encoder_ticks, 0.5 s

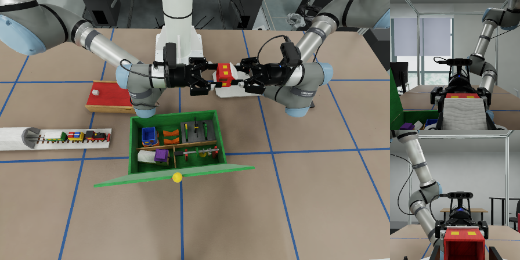R joints 28 -38 55 31 108 19, 412 132 272, 1 100 1, 100 -1 0, 74. L joints -40 -115 -72 -226 -117 -30, 411 175 271, -1 -100 -1, -100 1 0, 57. Camera 804 7 707, -41 7 -91, 6 100 5
2367,1619,2674,2402,3277,2270,74,1590,741,1233,-525,719,1710,57

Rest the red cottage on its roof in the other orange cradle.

2366,1624,2668,2403,3276,2269,34,1590,741,1232,-525,719,1710,17
